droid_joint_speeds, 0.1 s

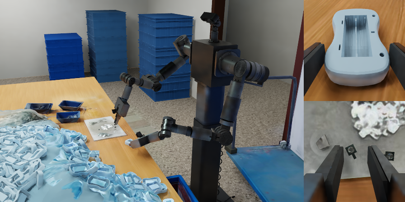R joints 148 -95 -115 -58 11 93 24, 623 -145 41, 38 0 -93, -1 -100 0, 20. L joints -107 -84 113 -88 -56 59 53, 584 144 21, 33 -80 -51, -92 -38 0, 51. Camera 1038 1672 867, -33 -88 -34, -94 35 0

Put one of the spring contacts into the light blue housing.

[0.01, -0.07, -0.03, 0.36, -0.03, -0.34, 0.00, 0.76, 0.00, 0.00, 0.00, 0.00, 0.00, 0.00, 0.00, 0.55]
